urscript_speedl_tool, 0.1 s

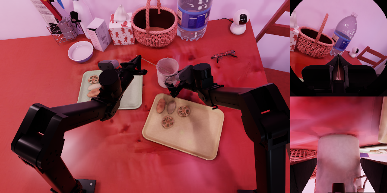R 59 727 494, -63 47 61, -70 -1 -72, 83. L -73 567 488, 49 2 87, 77 -48 -42, 1. Camera 778, -8 87 49, 100 9 0

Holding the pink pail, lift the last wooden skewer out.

speedl(in_tool([0.000, 0.000, 0.000, 0.00, 0.00, 0.00]), a=5) # right
rq_move(26) # right
speedl(in_tool([0.179, 0.001, -0.099, 0.00, 0.00, 0.00]), a=5) # left
rq_move(255) # left
